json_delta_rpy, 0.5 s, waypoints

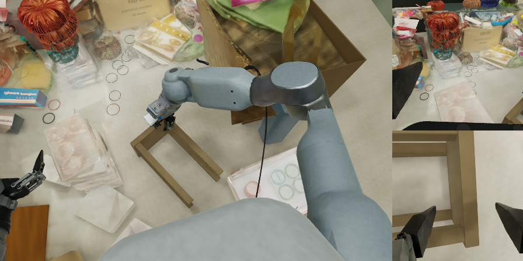R 554 10 184, 10 30 -95, 87 43 23, 69. L 417 337 536, 94 -24 -26, -25 -97 1, 101. Camera 90 0 1186, 36 -11 -93, -30 -96 0

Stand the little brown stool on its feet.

{"right": {"position": {"x": 9.1, "y": 28.9, "z": -83.6}, "rotation": {"roll": -1.3, "pitch": 1.9, "yaw": 0.3}, "grip": 0.69}}
